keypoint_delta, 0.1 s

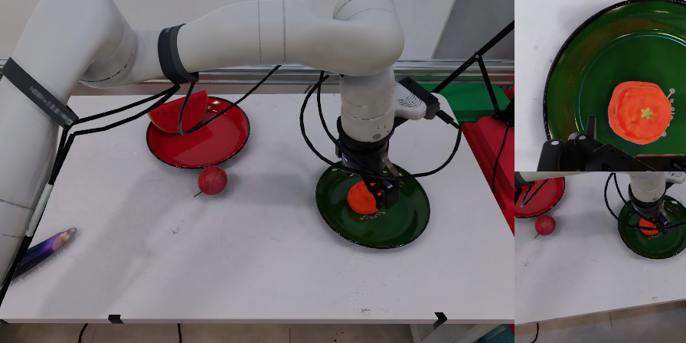R 205 591 441, 23 96 12, 47 0 -88, 89. Camera 643, -1 77 64, 100 2 0

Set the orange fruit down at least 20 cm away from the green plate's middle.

R504515501499500500498500499
